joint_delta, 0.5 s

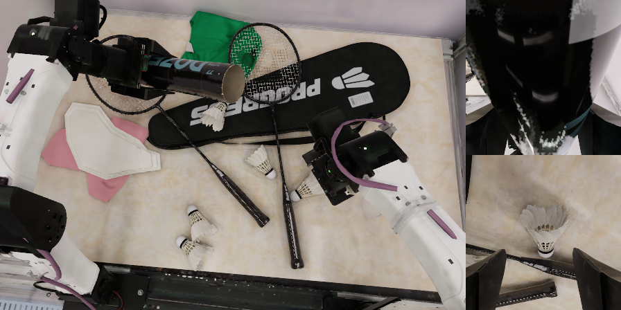R joints 28 99 78 -65 18 83, 299 -172 97, 19 -24 -95, -82 -57 -2, 69. L joints 0 115 111 -62 32 -84, 461 189 205, 33 -53 -78, 90 -8 43, 62. Camera 154 23 771, 25 2 -97, 10 -99 0

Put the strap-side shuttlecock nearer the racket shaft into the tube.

R489498484506487490501 L500500500500500500459
